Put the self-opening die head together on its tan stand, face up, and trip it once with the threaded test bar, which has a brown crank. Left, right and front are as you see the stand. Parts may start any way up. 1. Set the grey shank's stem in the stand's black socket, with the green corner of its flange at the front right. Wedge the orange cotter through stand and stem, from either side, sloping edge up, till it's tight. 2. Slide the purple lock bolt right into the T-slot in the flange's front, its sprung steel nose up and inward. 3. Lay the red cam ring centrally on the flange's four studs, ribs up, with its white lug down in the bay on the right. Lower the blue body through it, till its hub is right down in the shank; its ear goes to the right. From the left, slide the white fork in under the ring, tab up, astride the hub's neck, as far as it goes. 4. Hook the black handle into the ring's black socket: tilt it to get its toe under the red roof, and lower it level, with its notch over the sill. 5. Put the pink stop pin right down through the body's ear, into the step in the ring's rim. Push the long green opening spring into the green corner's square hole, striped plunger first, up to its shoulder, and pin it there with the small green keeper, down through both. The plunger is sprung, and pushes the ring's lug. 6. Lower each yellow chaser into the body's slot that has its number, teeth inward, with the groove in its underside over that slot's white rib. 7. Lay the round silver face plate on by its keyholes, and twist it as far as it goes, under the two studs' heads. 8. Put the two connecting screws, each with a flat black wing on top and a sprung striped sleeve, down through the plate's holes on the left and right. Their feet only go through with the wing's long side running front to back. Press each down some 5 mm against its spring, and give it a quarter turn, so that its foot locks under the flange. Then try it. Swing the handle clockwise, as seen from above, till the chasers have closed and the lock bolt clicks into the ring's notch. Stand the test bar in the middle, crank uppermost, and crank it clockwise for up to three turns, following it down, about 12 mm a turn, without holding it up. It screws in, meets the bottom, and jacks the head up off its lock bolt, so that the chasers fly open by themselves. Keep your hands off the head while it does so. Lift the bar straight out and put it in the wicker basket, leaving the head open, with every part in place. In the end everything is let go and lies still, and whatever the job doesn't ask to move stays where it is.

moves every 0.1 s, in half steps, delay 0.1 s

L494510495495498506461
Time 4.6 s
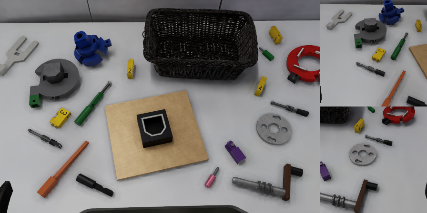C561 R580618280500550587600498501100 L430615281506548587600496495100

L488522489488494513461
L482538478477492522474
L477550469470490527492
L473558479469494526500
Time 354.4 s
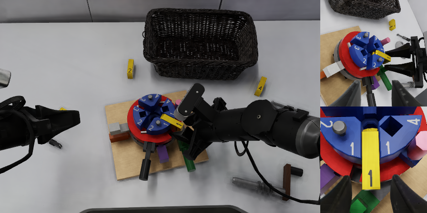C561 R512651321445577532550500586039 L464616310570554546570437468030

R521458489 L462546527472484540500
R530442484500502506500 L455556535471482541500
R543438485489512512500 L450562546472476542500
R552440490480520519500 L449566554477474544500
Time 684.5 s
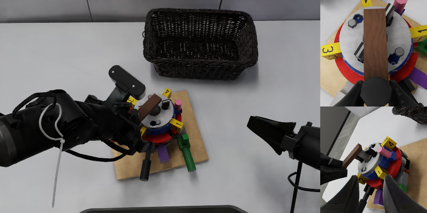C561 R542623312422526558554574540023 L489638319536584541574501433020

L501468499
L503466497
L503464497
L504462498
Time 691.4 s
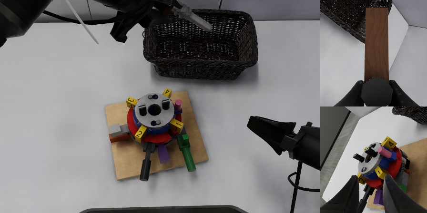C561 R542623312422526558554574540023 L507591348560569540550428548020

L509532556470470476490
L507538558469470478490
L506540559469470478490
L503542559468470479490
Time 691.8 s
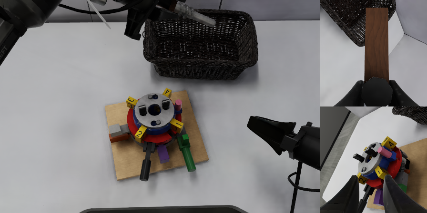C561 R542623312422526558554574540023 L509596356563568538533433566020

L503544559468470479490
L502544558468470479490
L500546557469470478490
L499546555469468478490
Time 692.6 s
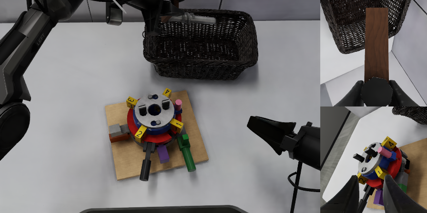C561 R542623312422526558554574540023 L512610371566567535495458590020

L490550553468470479490
L487552550468470479490
L487552550469470478490
L488536535477478484490
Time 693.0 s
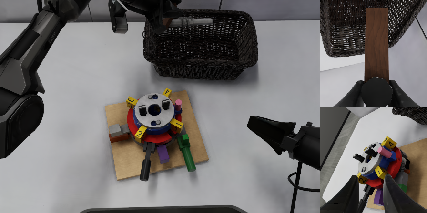C561 R542623312422526558554574540023 L511619378568565534477475594020

L489534527482482487490
L490534523487486491490
L490536523487488491490
L490538520487490494490
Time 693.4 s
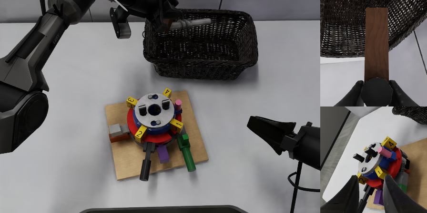C561 R542623312422526558554574540023 L511622382569564535469483593020

L488538513490492496490
L488530511494494497490
L489524509
L489522506
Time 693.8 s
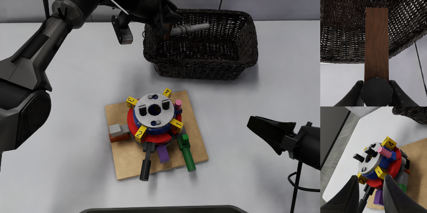C561 R542623312422526558554574540023 L511628383569564534466488593020

L489522506
L488524505501498501490
L488516505
L488510505
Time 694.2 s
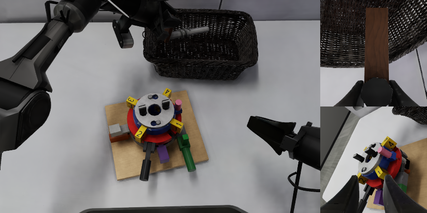C561 R542623312422526558554574540023 L511631383569564534466488593020

L489500503
L489498503
L489498503
L489498503
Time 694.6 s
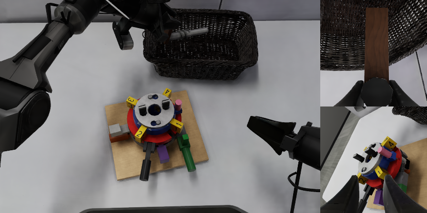C561 R542623312422525558554574540023 L511632383569564534466487593020

L489498503
L489500503
L489498503
L489498503
L490498502
L489498503
L489498503
L489516503
L490532505
L490548505
L490558505499498499490
L492560506
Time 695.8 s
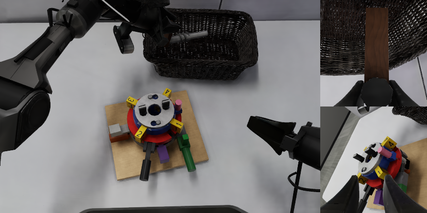C561 R542623312422525558554574540023 L511636383569563535466487593020

L490558508
L489544506
L488538505
L489534503
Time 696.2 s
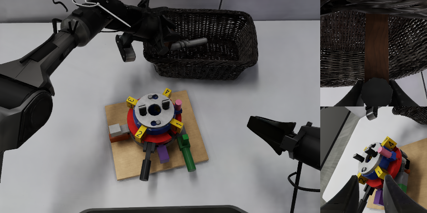C561 R542623312422525558554574540023 L511643383570563535465487593020

L489528503
L487530502
L487530502
L487530502
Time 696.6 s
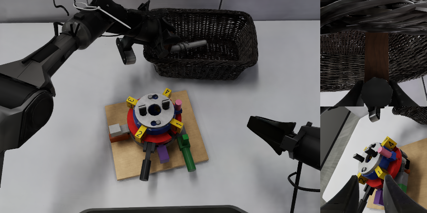C561 R542623312422525558554574540023 L511645383570563535465486593020

L489532503
L489532503497500500490
L487532502
L489526501
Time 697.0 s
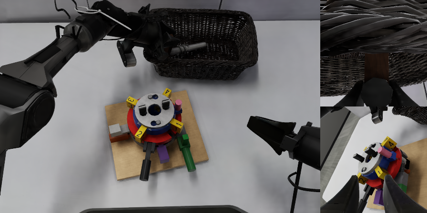C561 R542623312422525558554574540023 L512648383570562535466486593020

L487520502
L487516502
L487514502
L489514501
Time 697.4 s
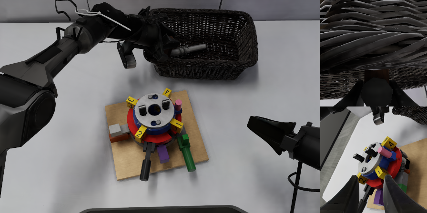C561 R542623312422525558554574540023 L511649383570562535466486593020

L489514501
L489514501
L489514501
L489514501
L489512501
L492510500
L493510499
L493510499
L493510499
L493510499
L493508499
L493508499
L493508499
L493508499
L493508499
L493504499497498500527
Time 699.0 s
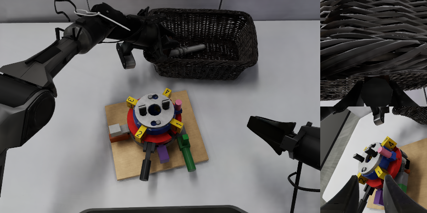C561 R542623312422525558554574540023 L511649383570562535465487593020

L491500498496498499527
L493498499496498499522
L494500497497500500505
L494502497
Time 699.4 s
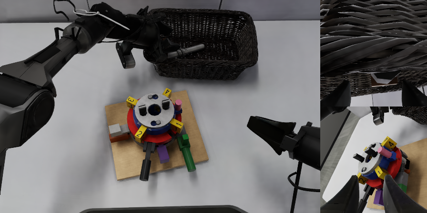C561 R542623312422525558554574540023 L511649384570562535465487593045

L496504496
L496490496
L494476495
L494458495
L494446495
L494428492
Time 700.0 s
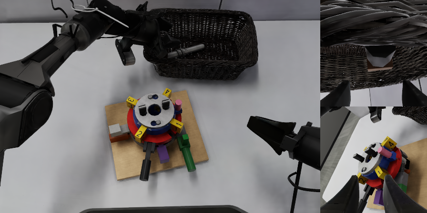C561 R542623312422525558554574540023 L511643384570561536464487592045

L492414490
L479408484
L466410478496502504500
L453416474496500504500
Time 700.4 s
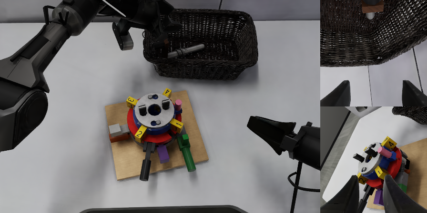C561 R542623312422525558554574540023 L510627383571561535465487593045

L448422474496500504500
L454436477496500504500
L459448479495500506500
L472474486495500506500
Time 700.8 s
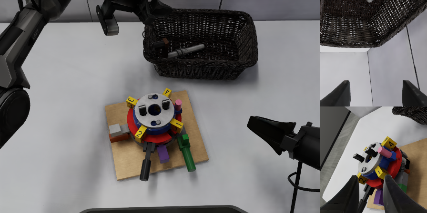C561 R542623312422525558554574540023 L503613380571561536464487593045

L482494490495500506500
L488506495496500504500
L490510496
L490510496
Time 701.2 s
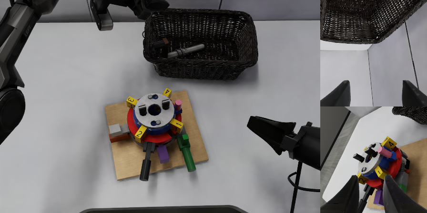C561 R542623312422525558554574540023 L502611379571561535464488593045

L490510496
L490510496
L493512496
L491512498497500506500
L491512498497500506500
L493512496496500504500
L493512496
L493512496
L493512496
L493512496
L493512496
L493512496
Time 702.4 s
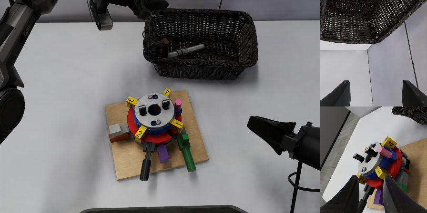C561 R542623312422525558554574540023 L502611379570562535464488593045

L494508497
L496506499
L497502500
hold
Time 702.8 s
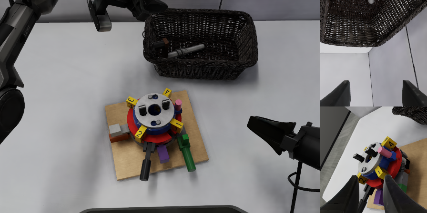C561 R542623312422525558554574540023 L501612379570563535464488593045

hold
hold
hold
hold
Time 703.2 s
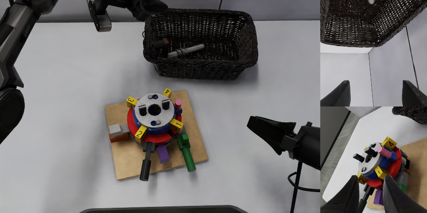C561 R542623312422525558554574540023 L501612379570563535464489593045

done
